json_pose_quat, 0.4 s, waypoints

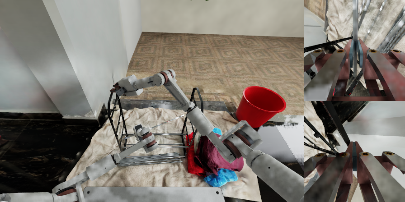R 679 205 561, 44 71 -54, 29 46 84, 0. L 608 102 257, 48 21 -85, -77 -37 -53, 8. Base. Camera 113 1 1051, 71 0 -71, 0 -100 0
{"right": {"position": [0.679, 0.205, 0.561], "rotation": [0.131, 0.242, 0.845, 0.459], "gripper": 0.000}, "left": {"position": [0.608, 0.102, 0.257], "rotation": [0.229, -0.812, 0.514, -0.153], "gripper": 0.008}, "base": [0.000, 0.000, 0.000]}

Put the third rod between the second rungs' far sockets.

{"right": {"position": [0.678, 0.204, 0.556], "rotation": [0.127, 0.242, 0.853, 0.445]}, "left": {"position": [0.631, 0.101, 0.252], "rotation": [0.236, -0.808, 0.516, -0.155], "gripper": 0.000}}
